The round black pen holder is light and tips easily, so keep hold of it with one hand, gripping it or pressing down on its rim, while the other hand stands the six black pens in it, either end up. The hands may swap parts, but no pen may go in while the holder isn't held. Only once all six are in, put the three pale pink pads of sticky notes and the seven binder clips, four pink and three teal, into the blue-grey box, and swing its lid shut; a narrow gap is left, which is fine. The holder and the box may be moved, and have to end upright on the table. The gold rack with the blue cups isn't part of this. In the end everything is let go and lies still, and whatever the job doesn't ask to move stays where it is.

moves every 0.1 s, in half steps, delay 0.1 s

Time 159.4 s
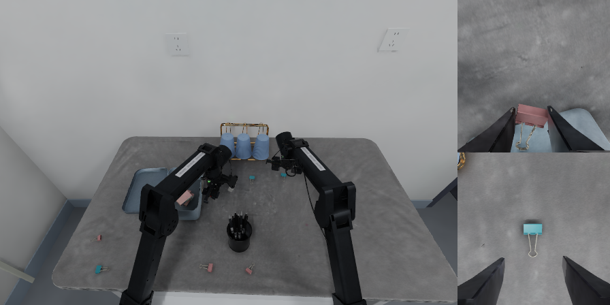C545 R559693415509592539597501477049 L482688384503600502471503404027

L439424544510488493490
L428476558512490494490
L424508568516490492490
L428544576520492490490
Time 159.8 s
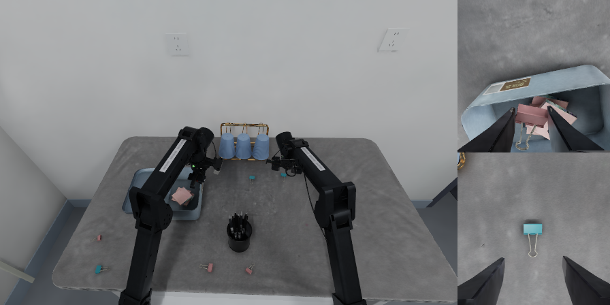C545 R559693415509592539597501477049 L467683394504600508481509402027

L437562580526492489490
L461572568528494489490
L481574558528494489490
L502564544523498490490
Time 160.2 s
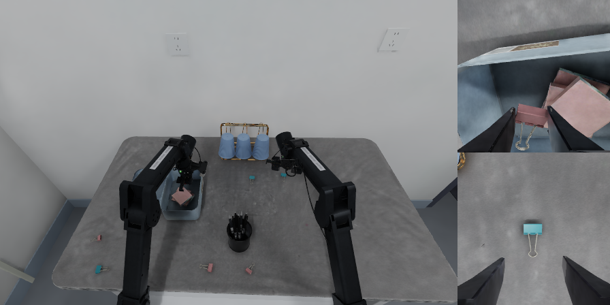C545 R559693415509592539597501477049 L455700403504598519489519403027

L512558534516502492490
L513546525510502493490
L514540518508502493490
L512516514506502495514
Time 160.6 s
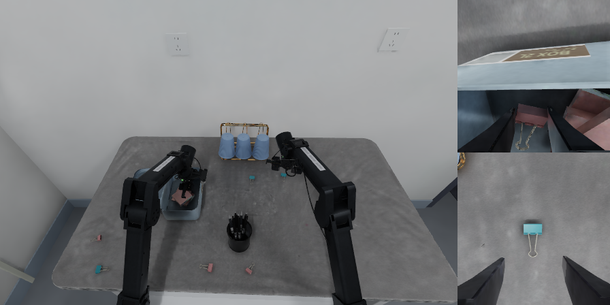C545 R559693415509592539597501477049 L455712407505597524489524404027

L512498511505504494514
L510492507504504495511
L509494502
L510494500
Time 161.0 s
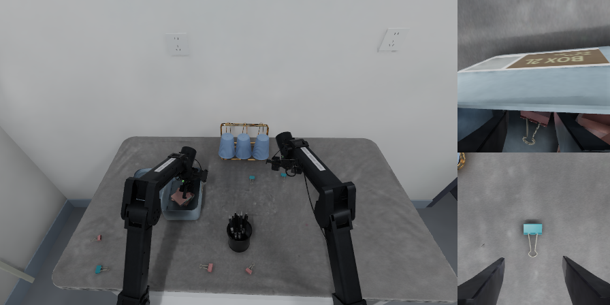C545 R559693415509592539597501477049 L455712408506596526489526404038

L510496500
L510496500
L507496500
L506496502
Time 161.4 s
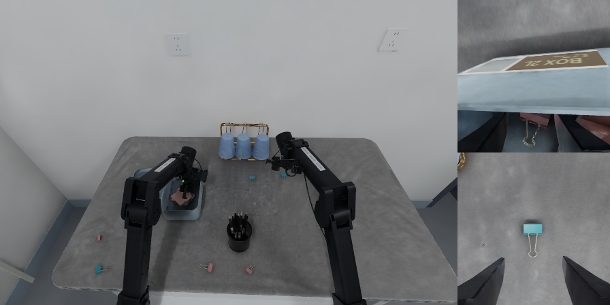C545 R559693415509592539597501477049 L456712408507596525489526404039

L503496502
L502496501
hold
hold
